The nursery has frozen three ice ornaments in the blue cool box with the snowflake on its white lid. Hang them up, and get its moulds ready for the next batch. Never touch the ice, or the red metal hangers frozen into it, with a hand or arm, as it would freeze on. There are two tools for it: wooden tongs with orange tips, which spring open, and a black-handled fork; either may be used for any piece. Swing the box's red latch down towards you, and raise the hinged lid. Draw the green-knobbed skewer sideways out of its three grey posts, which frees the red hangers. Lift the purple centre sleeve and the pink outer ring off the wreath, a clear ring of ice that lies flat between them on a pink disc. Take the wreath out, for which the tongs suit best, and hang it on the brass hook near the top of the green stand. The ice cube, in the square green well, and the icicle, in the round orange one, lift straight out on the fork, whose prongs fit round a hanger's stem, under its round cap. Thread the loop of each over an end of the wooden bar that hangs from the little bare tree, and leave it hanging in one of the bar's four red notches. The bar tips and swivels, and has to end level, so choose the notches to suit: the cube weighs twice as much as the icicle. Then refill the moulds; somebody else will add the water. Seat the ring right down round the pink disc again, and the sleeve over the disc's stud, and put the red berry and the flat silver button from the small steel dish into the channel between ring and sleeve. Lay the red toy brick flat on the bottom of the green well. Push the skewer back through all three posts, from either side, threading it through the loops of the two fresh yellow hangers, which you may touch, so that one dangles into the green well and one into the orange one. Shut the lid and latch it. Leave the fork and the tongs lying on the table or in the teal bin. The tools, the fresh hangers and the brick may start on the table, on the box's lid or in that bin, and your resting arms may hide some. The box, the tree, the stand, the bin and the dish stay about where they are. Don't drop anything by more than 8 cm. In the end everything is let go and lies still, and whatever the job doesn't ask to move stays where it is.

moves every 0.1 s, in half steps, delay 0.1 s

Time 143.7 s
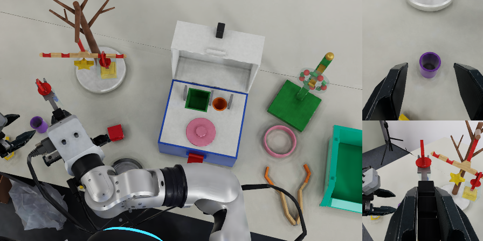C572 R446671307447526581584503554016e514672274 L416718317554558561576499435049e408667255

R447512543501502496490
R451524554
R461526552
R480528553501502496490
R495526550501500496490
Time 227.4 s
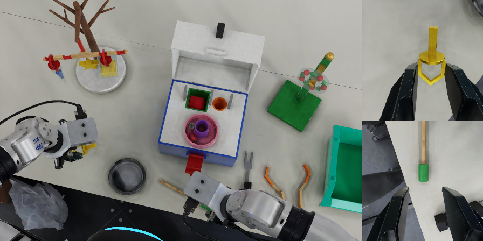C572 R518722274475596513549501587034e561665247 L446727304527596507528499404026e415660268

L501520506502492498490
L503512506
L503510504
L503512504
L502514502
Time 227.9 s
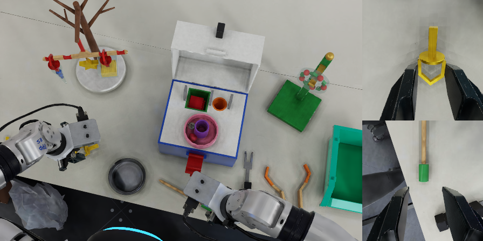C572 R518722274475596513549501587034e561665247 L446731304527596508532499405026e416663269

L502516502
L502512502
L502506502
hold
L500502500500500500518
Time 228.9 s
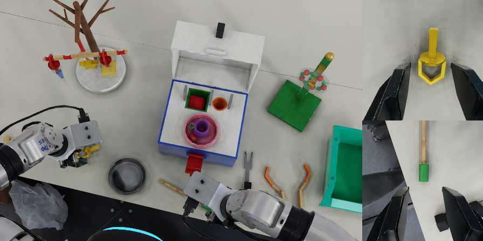C572 R517722274475596513549501587034e561666247 L446734304527596508532500405043e416664270

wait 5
R494520503 L498484502
R491536506498498500500 L498472500
R493532507 L498476498
R500524512 L496474499
R498520509 L496472499
R498518509 L496470501
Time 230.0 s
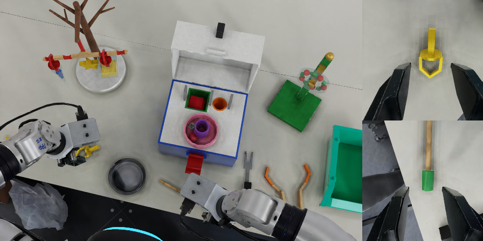C572 R515729273474596510548504588034e560670249 L445728305526596509532500405043e415661268

R500514508 L498476498
R501510506 L498484500
R499510506 L496486501
R499512506 L496486501
R497514507 L496482501
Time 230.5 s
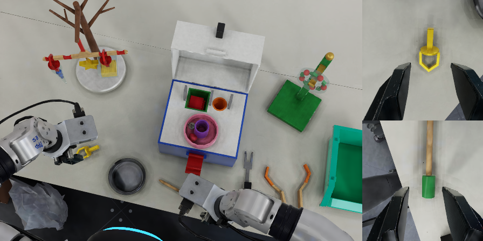C572 R515732274474596510548504587034e560672250 L445725304527596508532499405043e415660267

R499516506 L496482501
R499512506 L496486503
R501506506 L496492503
R501500506 L496496503
R501500504502500500466 L496498503
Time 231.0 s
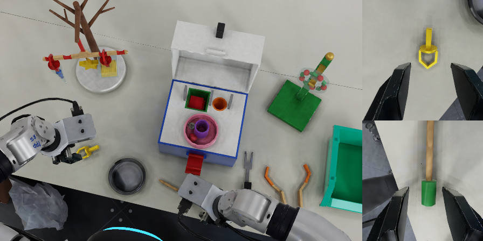C572 R515734274475596510548503587034e559673250 L445723304527596508532499405043e414659267

R501500504502500500466 L496498503
R501500504502500500482 L498498502
R500500502502500500488
R500498502502500500488
R498500500500498500488
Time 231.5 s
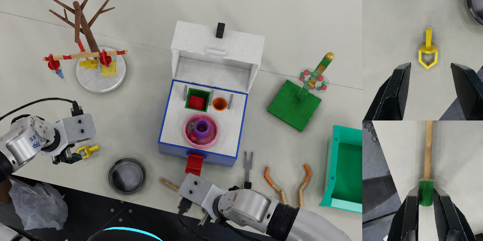C572 R515734275475596511549503587013e559674250 L445722304527596508532499405043e414659266

hold
hold
hold
hold
R500480500 L492498500502506502500
R500460500 L485498499503512506500
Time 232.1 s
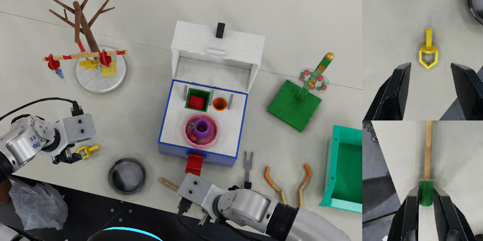C572 R515734275475596511548502588013e559673250 L445722304527596509532500405043e414658266

R500448500 L477496498506524509500
R498450498 L473498495509534513500
R498470498 L469496498511540516500
R498486498 L473496497511542516500
R500496500 L475496499511544516500
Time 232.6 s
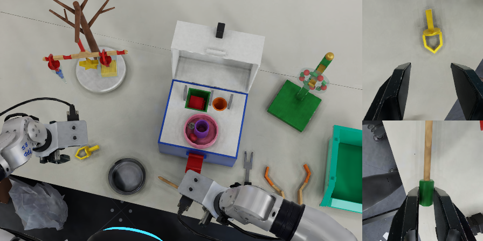C572 R515726275475596511547503588013e560668251 L439721304520597510508508401043e412657263

R500496502 L477496498513544516500
R498496502 L479496498514544518500
R499496504 L481494498514542518500
R500496502 L483496497512542518500
R500498502 L481496498512542518500
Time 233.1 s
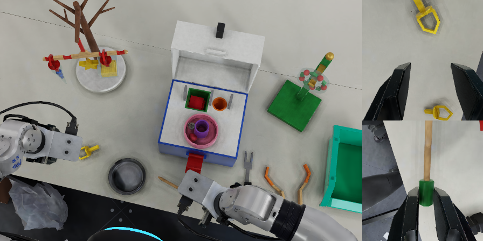C572 R515726275475596511548502588013e560668250 L434720304513598514479517404043e411656260

L481496496512544518500
L478496494512544518500
L477498494514542518500
L475498495514542518500
L472500491512542518500
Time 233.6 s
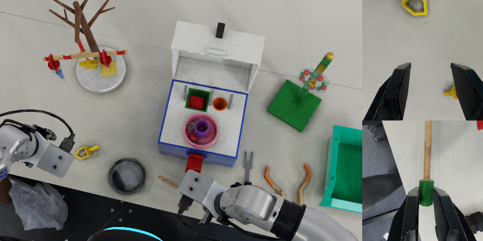C572 R515725275475596511548502588013e560668250 L429718303505597523447522418043e410655256

L469500490510542518500
L463502489510542518500
L459504490510542518500
L455506488508542521500
L453506487508540521500
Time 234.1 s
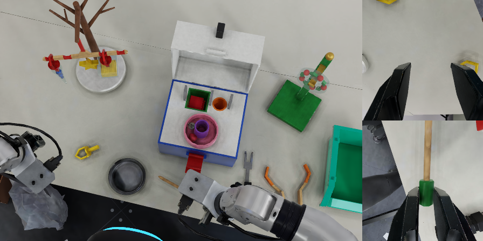C572 R515725275475596511548502588013e560668250 L422717302501595532421521442043e409653250

L448508486508540521500
L446510484508540521500
L448512486506538519500
L452514485503534518500
L461514487501526514500
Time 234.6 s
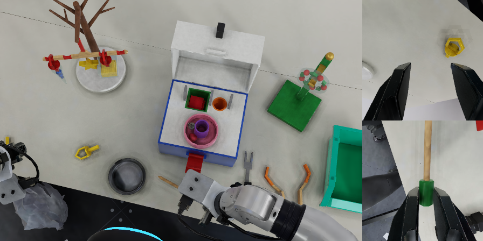C572 R515725275475596511548502588013e560668250 L412717301498591541405512470043e408652246

L467512488500522512500
L471512489500518510500
L473512489500514508500
L476510490502512508500
L480508490499508506500
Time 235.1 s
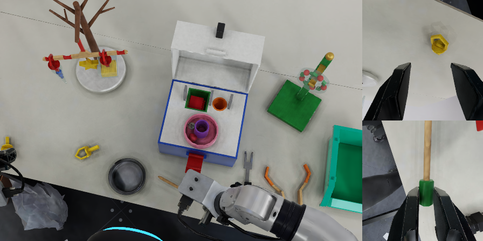C572 R515725275475596511548502588013e560668250 L406719300499590544401505486043e408652245

L480510490499508506500
L480510490499510506500
L482510491499508506500
L488506492
L492506491
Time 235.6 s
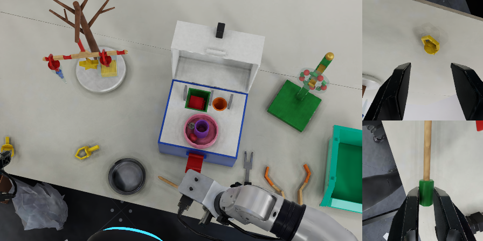C572 R515725275475596511548502588013e560668250 L403719299498589546400501494043e408652244

L495506493
L495506493
L495506493
L497506494
L497504496
hold
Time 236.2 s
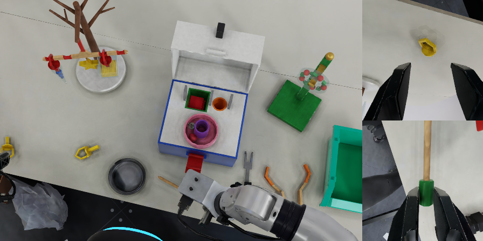C572 R515725275475596511548502588013e560668250 L403720299498589545400500494043e408652244

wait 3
L502502500499500504500
L504504501500498512500
L509506502498498523500
L511506506497498529500
L516506507498498533496
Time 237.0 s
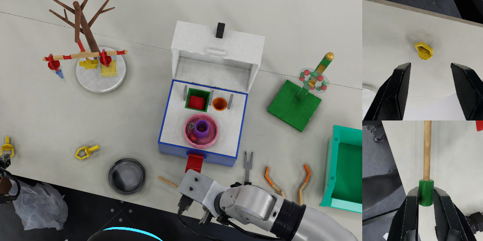C572 R515725275475596511548502588013e560668250 L402721298488589543401490494043e408652245

L514504510499498535500
L514504510500498531500
L510506508499496527500
L502514510501496518500
L498524509500498510500
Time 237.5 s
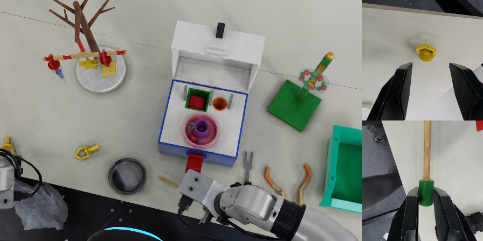C572 R515725275475596511548502588013e560668250 L405723300467585541406466493039e408654251

L491526508
L490520510
L489516508
L493510505
L495508505
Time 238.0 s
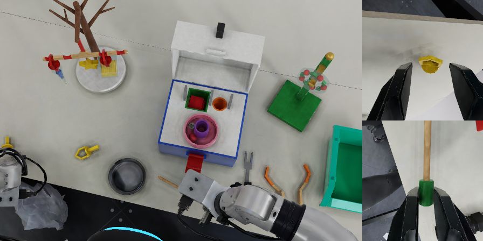C572 R515725275475596511548502588013e560668250 L404729301464584540407464492039e409657255

L495510507
L495512507
L493512507
L495508505
L496502503
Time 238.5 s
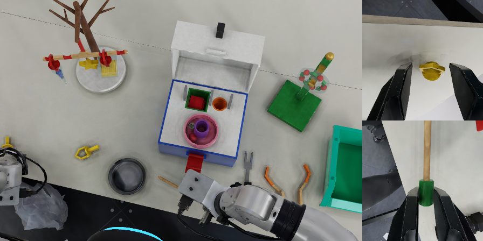C572 R515725275475596511548502588013e560668250 L403732302464584540407464492039e410658257

L498498502502500502460
L500498500500500502460
L500498500500500500474
L500500500500500500474
L500500500500500500474
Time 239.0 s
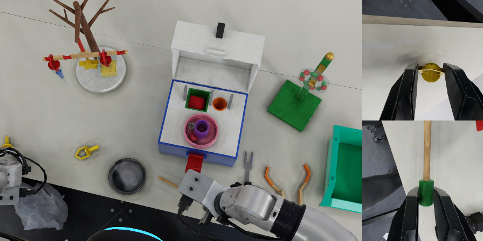C572 R515725275475596511548502588013e560668250 L403732302464584541407464492027e410659258

L500498502
hold
hold
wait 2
R502476491509496502490 L500480500
R507452482515492503490 L500462500
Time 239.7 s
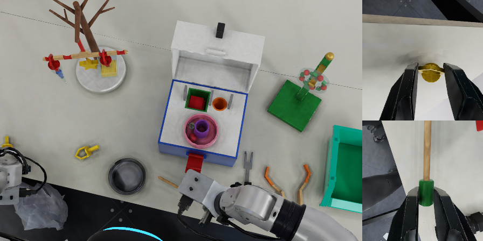C572 R515725275475596512548501588013e560667249 L403731303463584541407463492027e410658257

R513432483521484504490 L502456500
R514426489522480506490 L502464500
R518430499523480506490 L502472498
R525436514523480506490 L510480500499496496490
R532440528523480506490 L519484502500494492490
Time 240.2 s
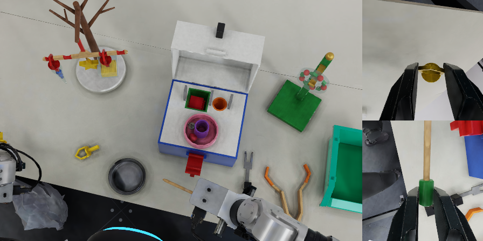C572 R520710273470592524540490591013e564657236 L402723303463584541407463492027e409655254

R542442537525480505490 L523488504500490490490
R530462529517486503490 L517492503500492492490
R533466532517486503490 L523488504500488490490
R540466537517488503490 L536484507501486485490
R556458546521490502490 L545480510501482482490
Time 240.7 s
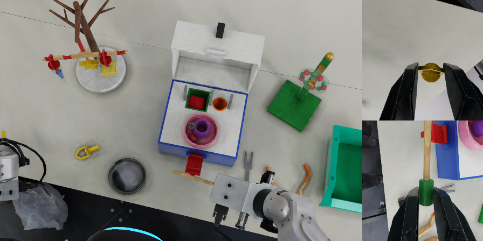C572 R526699280462586534529476593013e563651225 L406721303465586538406468485027e409655254

R541472535515492501490 L534486508499488486490
R546476536516494499490 L538484507499486486490
R553476541520494498490 L542480508501482484490
R562470549524494497490 L555476512502480479490
R546480536518496497490 L542482508501484484490
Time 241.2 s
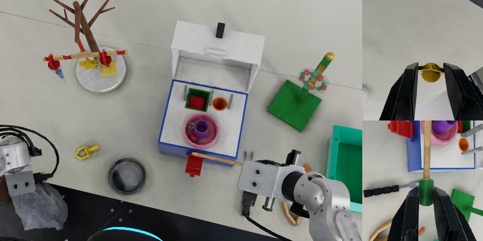C572 R536691289459580544522462590013e562651224 L414717305470589534406478474027e410655256

R548496540517500493490 L545482510501484482490
R554508547520504490490 L551476511500482480490
R564512559524506487490 L562472515502480477490
R548508538517504491490 L543480510501486484490
R544518538512506489490 L545478510501486484490
